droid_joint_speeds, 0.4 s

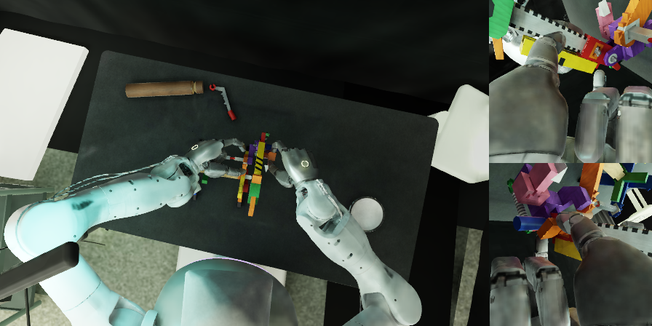R joints 45 -47 39 112 -100 15 -33, 458 -57 174, 13 49 -86, -99 12 -9, 21, tips -47 -81 197, -45 -110 197, -27 -79 96, -7 -82 91, 12 -87 82. L joints 125 -39 -57 112 -13 -29 5, 430 31 204, -10 -80 -60, 92 16 -36, 55, tips -57 63 197, -56 129 197, -26 78 96, -7 82 92, 11 86 82. Camera 381 10 1287, 4 1 -100, 16 -99 0

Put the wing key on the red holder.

[0.35, 0.14, -0.04, -0.29, 0.74, 0.47, -0.26, 1.00, 0.000, 0.000, 0.000, 0.000, 0.000, 0.000, 0.000, 0.000, 0.000, 0.000, 0.000, 0.000, 0.000, 0.000, 0.000, 0.00, 0.00, 0.00, 0.00, 0.00, 0.00, 0.00, 0.40, 0.000, 0.000, 0.000, 0.000, 0.000, 0.000, 0.000, 0.000, 0.000, 0.000, 0.000, 0.000, 0.000, 0.000, 0.000]
